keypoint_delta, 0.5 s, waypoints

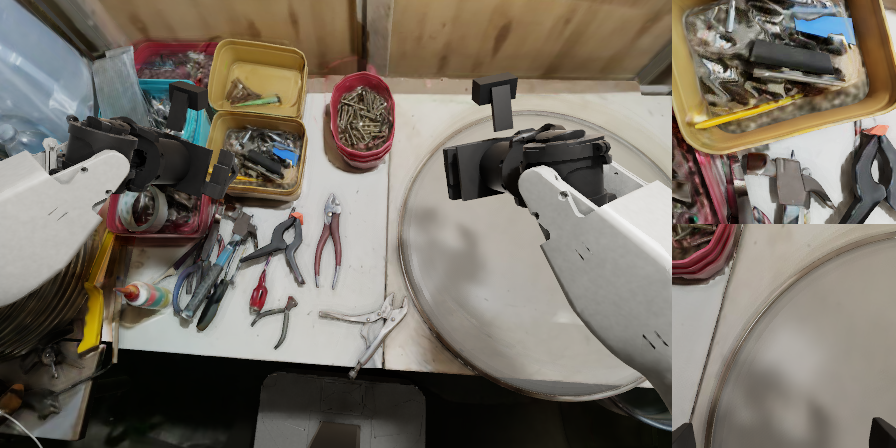R 159 514 242, -10 87 48, 98 1 19, 70. L -235 539 263, 15 91 39, 93 0 -36, 89. Base. Camera 777, -6 96 29, 100 7 0

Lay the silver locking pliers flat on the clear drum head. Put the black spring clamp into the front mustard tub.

R477544443513522465525527424 L515537475464519485470500473 B500500500
